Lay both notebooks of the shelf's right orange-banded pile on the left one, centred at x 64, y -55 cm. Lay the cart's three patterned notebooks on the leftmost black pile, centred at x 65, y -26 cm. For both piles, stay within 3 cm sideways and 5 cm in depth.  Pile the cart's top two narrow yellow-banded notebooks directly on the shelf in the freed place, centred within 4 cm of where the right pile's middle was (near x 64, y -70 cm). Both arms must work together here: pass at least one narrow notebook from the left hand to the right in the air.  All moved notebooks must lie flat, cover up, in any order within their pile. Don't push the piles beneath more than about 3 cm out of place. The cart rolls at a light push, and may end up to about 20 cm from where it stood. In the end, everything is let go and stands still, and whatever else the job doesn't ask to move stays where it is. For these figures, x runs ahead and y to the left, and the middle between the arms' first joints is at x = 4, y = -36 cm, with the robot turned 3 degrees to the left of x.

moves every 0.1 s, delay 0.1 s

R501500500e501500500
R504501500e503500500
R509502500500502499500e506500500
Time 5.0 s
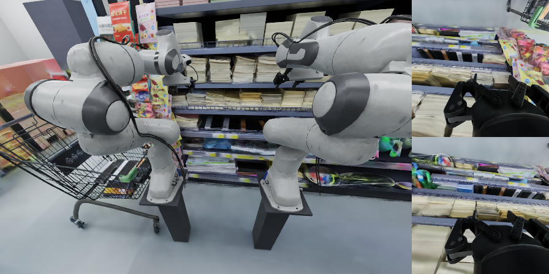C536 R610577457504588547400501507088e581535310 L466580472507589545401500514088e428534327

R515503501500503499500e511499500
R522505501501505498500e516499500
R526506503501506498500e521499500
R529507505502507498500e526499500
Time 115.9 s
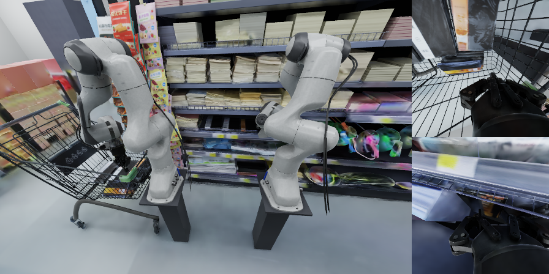C536 R618668504542559568410533527062e610524414 L367676407519592465593472476001e407515402

R502502496
R502502496
R502502496
R502502496
R502502496
R502502496
R502502496
R502502496
R502502496
R502502496
R502502496
R503503496
R503503496
R504503495499501499500
R504503495499500498500
R505504495
R505504495
R506504495
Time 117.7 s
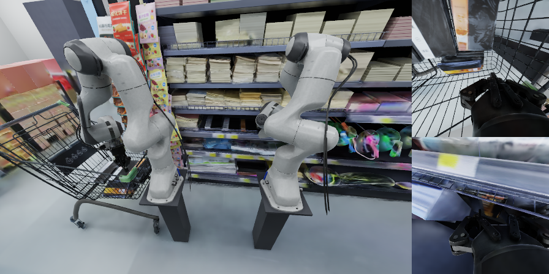C536 R618668504543559569410535526062e610524414 L367676407519592465593472476001e407515402

R506504495
R505504495
R505504495
R505504495
R505504495
R505504495
R504504495
R504504495
R504504495
R504504495
R504504495
R504504495
R504504495
R504504495
R504503495
R505502495499500499500
R505501495
R505500495499499498500
R505498495499498496500
R505497496499497494500
R504495496499497492500
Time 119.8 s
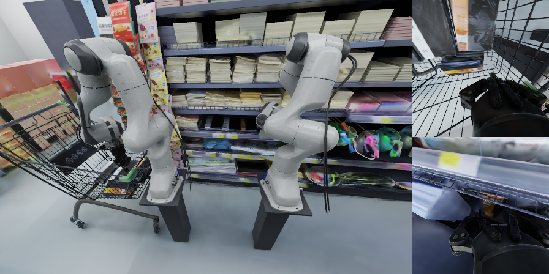C536 R619668504543558569410537524062e609524415 L367676407519592465593472476001e407515402

R504494496500497492500
R504493496500497491500
R504491496501497491500
R504490496501496490500
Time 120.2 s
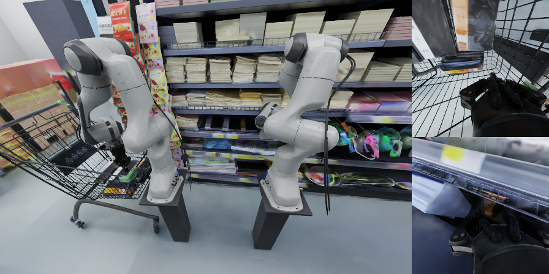C536 R618667504545555571413545520062e608524415 L367676407519592465593472476001e407515402

R504488496501496490500
R504487496501496490500
R504485496501496491500
R504484497502497491500
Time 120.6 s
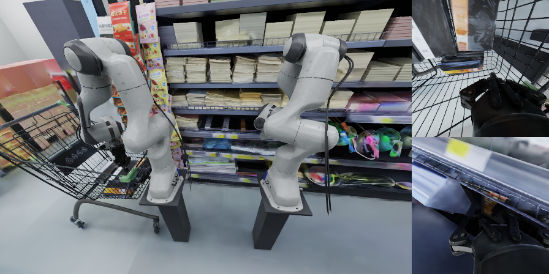C536 R618667504546552572416552517062e607525416 L367676407519592465593472476001e407515402

R504482497502497491500
R504481497502496490500
R501481497501496490500
R501483496501497492500
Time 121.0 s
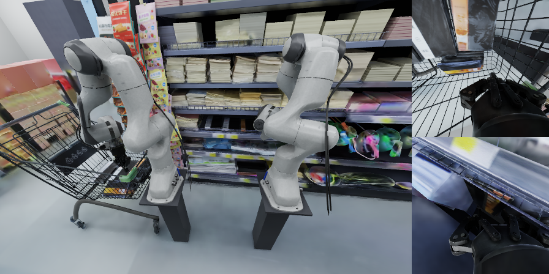C536 R618665505548547574420558514062e607524416 L367676407519592465593472476001e407515402

R502485495501498495500
R502486495501499497500
R502487495501499497500
R502487495501499497500
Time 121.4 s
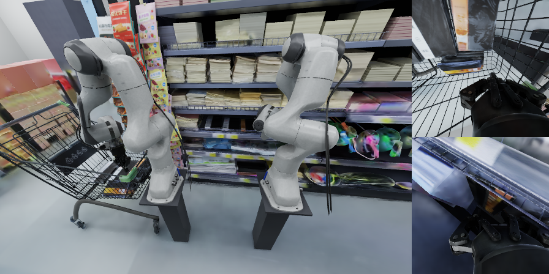C536 R618664505548546574421560514062e606524416 L367676407519592465593472476001e407515402

R502487495
R502488494
R502488494
R502488494
R502488494
R502488494
R502488494
R502488494
R502488494
R502488494
R502488494
R502488494
R502488494
R502487494
R502485494502500498500
R502484493503500498500
R501483494503500498500
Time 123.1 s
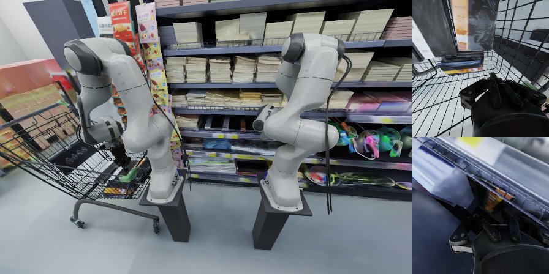C536 R618664504548546575422561513062e606524416 L367676407519592465593472476001e407515402

R501482494504500499500
R501482495504500499500
R500482496504500499494
R499481497504500499494
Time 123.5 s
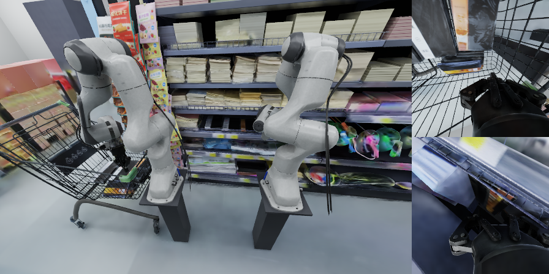C536 R618663503549544575423562513061e605523415 L367676407519592465593472476001e407515402

R499481498505500499492
R500480498505500498500
R500480498505500498494
R500480499505500498500
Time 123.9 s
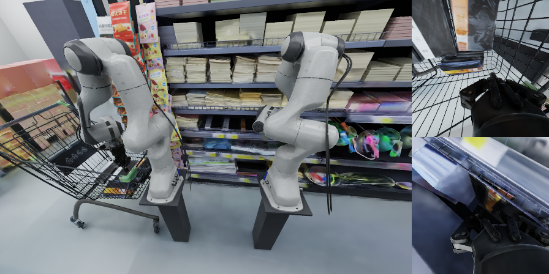C536 R618662503549542576424564513053e604523415 L367676407519592465593472476001e407515402

R500481499504500499493
R502482500504501499500
R502483500504501500500
R503484501504501500500
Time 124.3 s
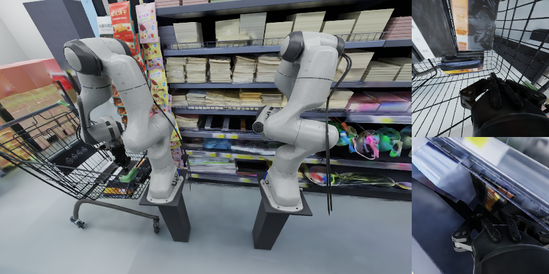C536 R617661502549541577425564513046e603522414 L367676407519592465593472476001e407515402

R502484501504501500500
R502486501503501500500
R502489501503501501500
R501493501
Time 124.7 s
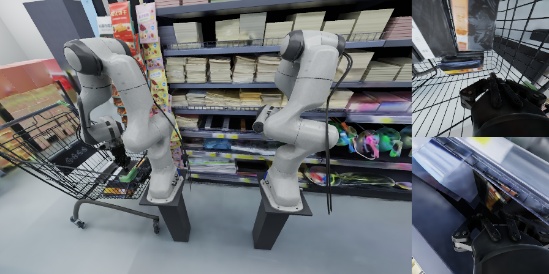C536 R618658502549539578425565515046e602521412 L367676407519592465593472476001e407515402

R500496501
hold
hold
R499501501
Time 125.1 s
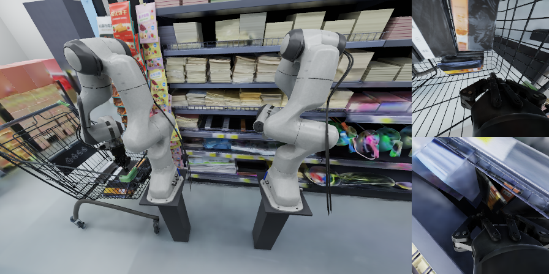C536 R618656502550538578425564516046e602520412 L367676407519592465593472476001e407515402

R498501501
R498501501
R498502501
R498502501
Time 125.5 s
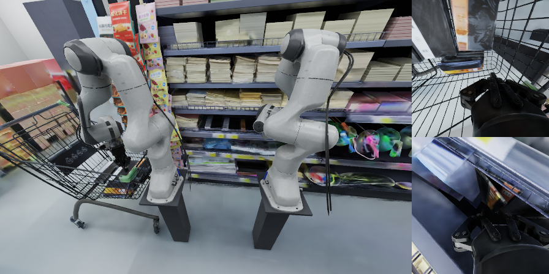C536 R618656502550539578425564516046e602520411 L367676407519592465593472476001e407515402

R498502501
R498502501
R498502501
R498502501
R498502501
R498502501
R498502501
R496502501
R493503501
R489502497
R484500495499500500500
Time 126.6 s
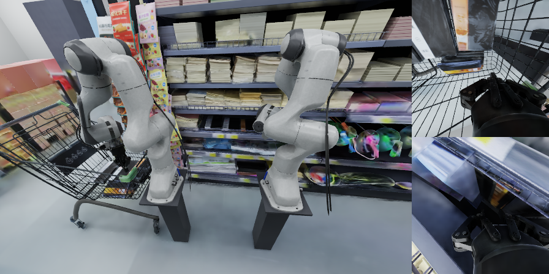C536 R618657502550539577425564517046e602520411 L367676407519592465593472476001e407515402

R481497487499502500491
R479493479500503499491
R484492466501506498482
R490490456502508498489
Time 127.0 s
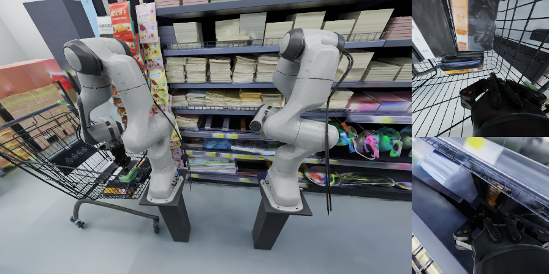C536 R614657496555541573425562522031e600520411 L367676407519592465593472476001e407515402

R494490456503508499491
R504490456505510500488
R513490457506511501488
R517491459507512502490
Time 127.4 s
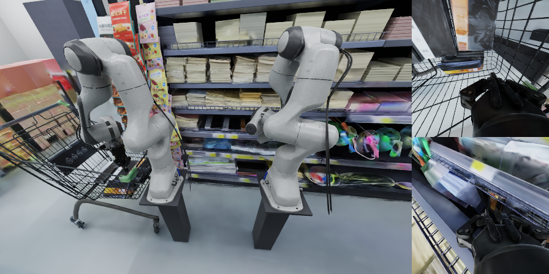C536 R616657485563540567428562531014e597518409 L367676407519592465593472476001e407515402

R525493467507511503491
R532494475507510503491
R539496480507510503494
R546498484506509502495
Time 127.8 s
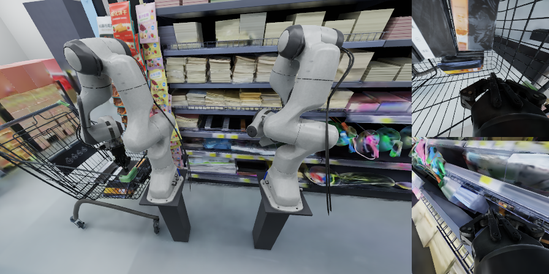C536 R626657475571538559432557545005e598517407 L367676407519592465593472476001e407515402

R546499487505506502495
R540500491504503502494
R534501494
R527502497
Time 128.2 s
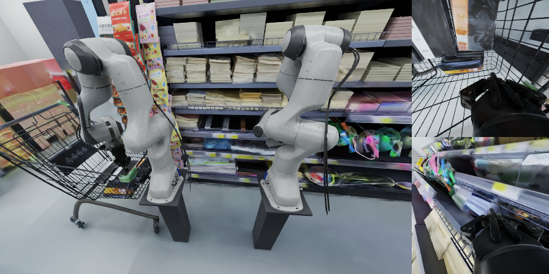C536 R640657472575537555435555552000e602517406 L367676407519592465593472476001e407515402

R520503499501497502500
R511504500500497502500
R508505501500497502500
R505505502500496503500
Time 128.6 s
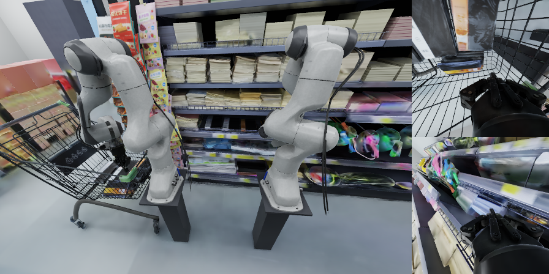C536 R646657471576535555436556553000e604518406 L367676407519592465593472476001e407515402

R505506503500496503500
R506506503499497503500
R506506503499497503500
R506506505499497503500
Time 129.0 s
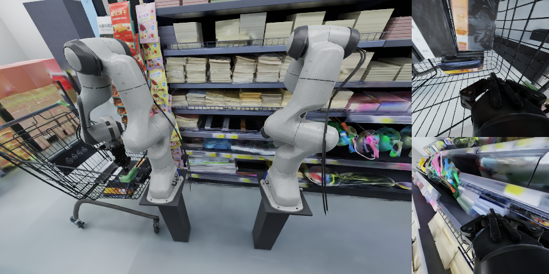C536 R648657471575535556435555552000e605518405 L367676407519592465593472476001e407515402

R506506505499497503500
R503506505499497503500
R500506505499497503500
R498506505499497503500
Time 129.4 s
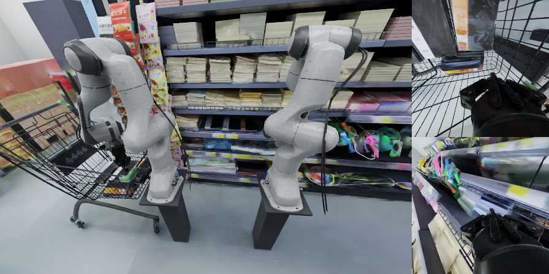C536 R651657471575536555435555552000e606518405 L367676407519592465593472476001e407515402

R497506505499497502500
R498505504500498502500
R498504503
R498502502
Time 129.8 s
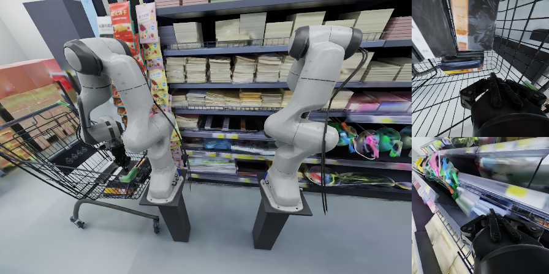C536 R650658472573537557433554550000e607518405 L367676407519592465593472476001e407515402

R498501501
hold
hold
hold
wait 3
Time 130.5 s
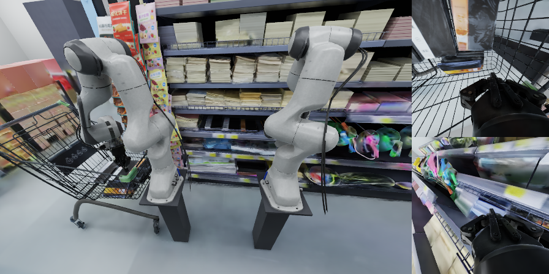C536 R650659472573538557433554550000e607518405 L367676407519592465593472476001e407515402

hold
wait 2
R501499503
R502499506
R500499508
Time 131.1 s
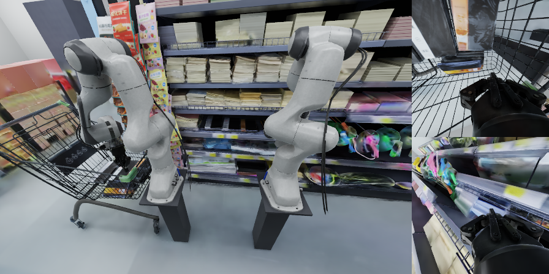C536 R650659473573538557432554551000e607518406 L367676407519592465593472476001e407515402

R498500508
R496501507
R495502506
R494502506
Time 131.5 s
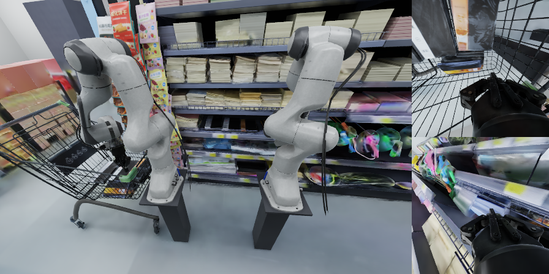C536 R649658475572537559432553550000e607518406 L367676407519592465593472476001e407515402

R494502505
R494502505
R493502506
R493502506
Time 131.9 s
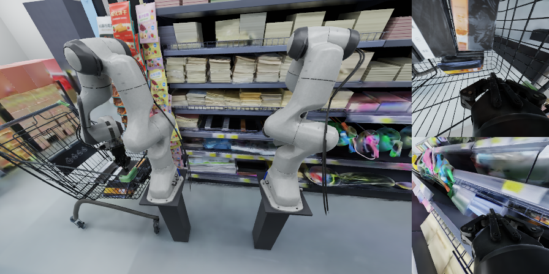C536 R648658477572537559432553551000e606519407 L367676407519592465593472476001e407515402

R493502506
R493502506
R492501508
R491501509
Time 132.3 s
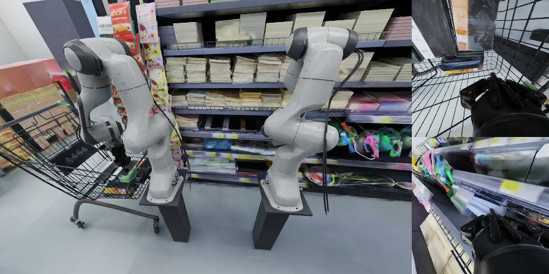C536 R647658477573537558432552551000e606519407 L367676407519592465593472476001e407515402

R490500511
R490500512
R490500512498499498500
R492500511498499498500
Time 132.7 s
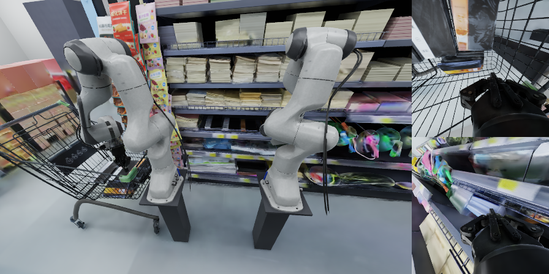C536 R645659478572537558432552552000e606519408 L367676407519592465593472476001e407515402

R494500509498500498500
R496499507497500498500
R497499507497500498500
R497499506498500498500
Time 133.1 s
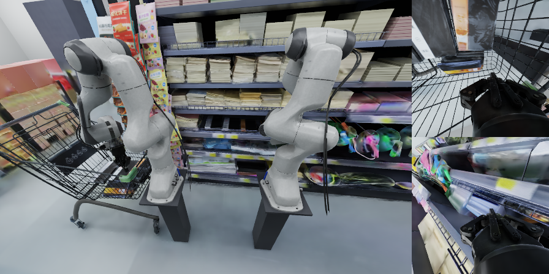C536 R644659479572538558432552551000e605519408 L367676407519592465593472476001e407515402

R497499506498500498500
R497499506
R499500504
R500500502
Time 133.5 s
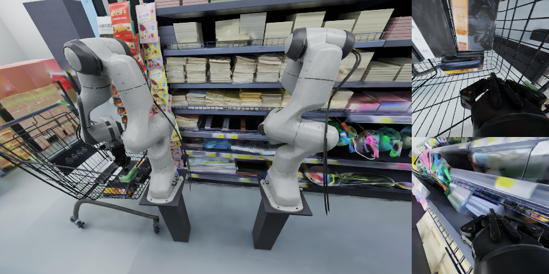C536 R643658481573538558432554550000e605519409 L367676407519592465593472476001e407515402

hold
R502500499
R502500499
R502500499
R502500499
R502500499
R502500499
R502500499
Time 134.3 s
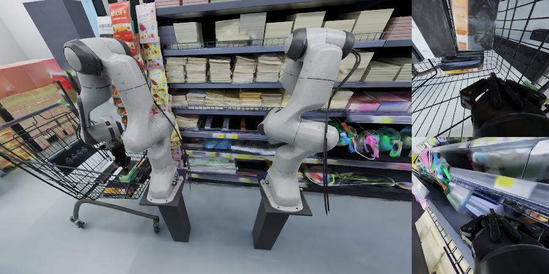C536 R643659481573538557432554550000e606520409 L367676407519592465593472476001e407515402

R502499499
R501499499
R501499499
hold
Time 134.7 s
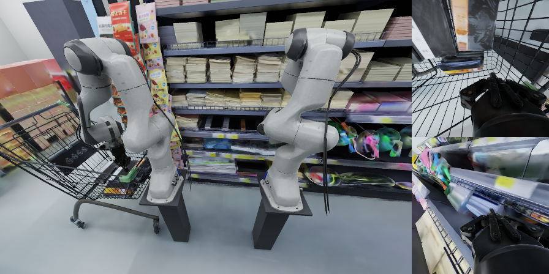C536 R644659481573537557433554551000e606520409 L367676407519592465593472476001e407515402

hold
R491498498500498500500
R481497497500497500500
R467495502501495501516
R457492506501494502516
R463492504501495501514
R464491509500495502525
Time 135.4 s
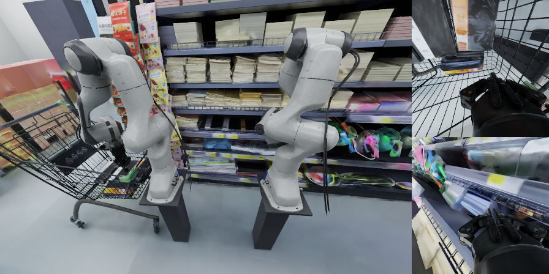C536 R633658484569539561429552547017e604519409 L367676407519592465593472476001e407515402

R465490514500494503520
R463489519500493504519
R466496524500494510533
R469503525501495516524
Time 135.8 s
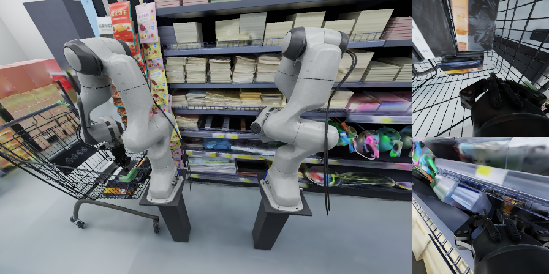C536 R624657490564540566425549543037e602519409 L367676407519592465593472476001e407515402

R478513522501499522540
R485520519503502525531
R492519511502502520522
R497523509501503518519
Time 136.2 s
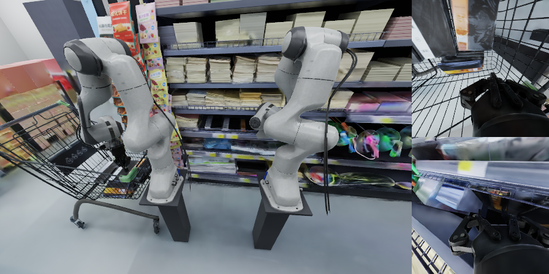C536 R620659497556549567417534544072e603519410 L367676407519592465593472476001e407515402

R498525508499503516510
R498522507499502514506
R498520507498502512500
R498519506498502511500
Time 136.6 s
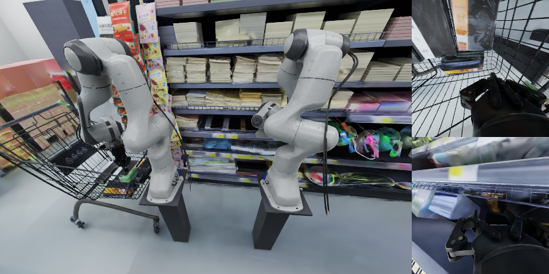C536 R620664499553554565416526547083e606522412 L367676407519592465593472476001e407515402

R498517505498502510500
R498516504498501509500
R498515503498501508500
R498513501498500507500
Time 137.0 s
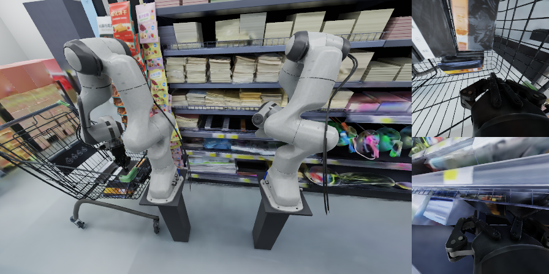C536 R621667502551558563415522548083e609524414 L367676407519592465593472476001e407515402

R498512500498500506500
R497511500498499505500
R497511500498499504500
R497511499498499504500
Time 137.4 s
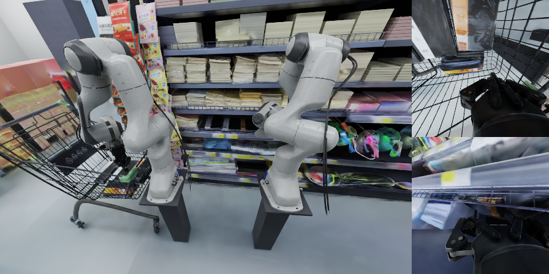C536 R621668502551559563415521549083e610525415 L367676407519592465593472476001e407515402

R497510499498499504500
R497508498498498503500
R497507498498498503500
R497506497498498503500
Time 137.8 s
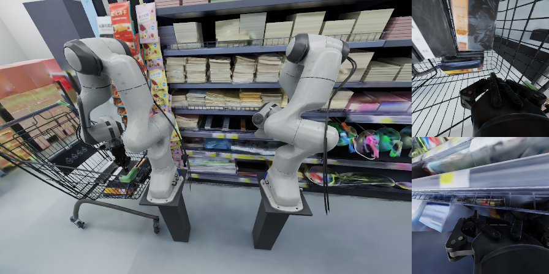C536 R621670503551560562415521549083e611526416 L367676407519592465593472476001e407515402

R497505497498498503500
R498504498
R498502499
R498500500
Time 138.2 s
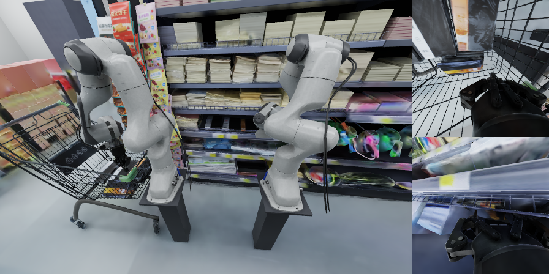C536 R621671502549562562414520547083e611526416 L367676407519592465593472476001e407515402

R497500500
R497499501
R498499501
hold
